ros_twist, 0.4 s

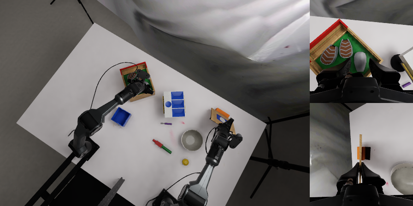R 533 -318 189, 55 -14 -83, -83 3 -55, 5. L 511 195 128, 45 3 -89, 6 -100 0, 50. Camera 276 -30 1187, 16 10 -98, 54 -84 0

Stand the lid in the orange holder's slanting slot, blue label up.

right_twist: {linear: {x: 0.001, y: 0.000, z: -0.001}, angular: {x: 0.00, y: 0.00, z: 0.00}}
right_gripper: {position: 0.000}
left_twist: {linear: {x: 0.000, y: 0.000, z: 0.001}, angular: {x: 0.00, y: 0.00, z: 0.00}}
left_gripper: {position: 0.051}
